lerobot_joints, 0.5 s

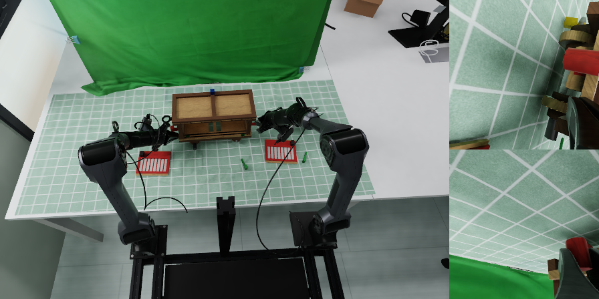R joints 12 111 -66 54 25 100, 434 -134 70, 45 44 -78, -71 70 -1, 15. L joints 14 111 -51 -83 52 48, 387 214 62, 42 -71 -57, 29 -49 82, 0. Camera -170 45 951, 48 -3 -88, -5 -100 1
{"right_j1.pos": 11.6, "right_j2.pos": 111.4, "right_j3.pos": -66.0, "right_j4.pos": 54.2, "right_j5.pos": 25.0, "right_j6.pos": 99.6, "right_grip.pos": 15, "left_j1.pos": 13.8, "left_j2.pos": 111.0, "left_j3.pos": -51.0, "left_j4.pos": -83.0, "left_j5.pos": 52.2, "left_j6.pos": 48.0, "left_grip.pos": 0}

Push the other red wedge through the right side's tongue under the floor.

{"right_j1.pos": 12.8, "right_j2.pos": 112.8, "right_j3.pos": -68.8, "right_j4.pos": 52.4, "right_j5.pos": 26.5, "right_j6.pos": 100.6, "right_grip.pos": 0, "left_j1.pos": 13.9, "left_j2.pos": 111.0, "left_j3.pos": -51.0, "left_j4.pos": -83.1, "left_j5.pos": 52.1, "left_j6.pos": 48.0, "left_grip.pos": 0}
